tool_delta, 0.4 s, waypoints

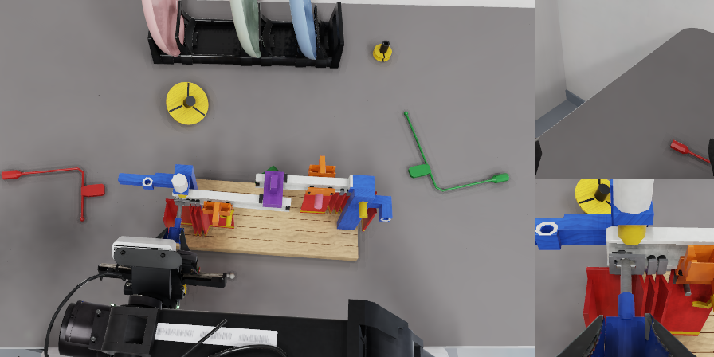R -107 692 222, 6 47 88, 100 0 -7, 21. L -422 580 167, -54 38 75, 80 -6 60, 85. Camera 853, 4 91 42, 100 -4 0

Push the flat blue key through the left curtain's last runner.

R497500497500500500479 L500500500500500500501
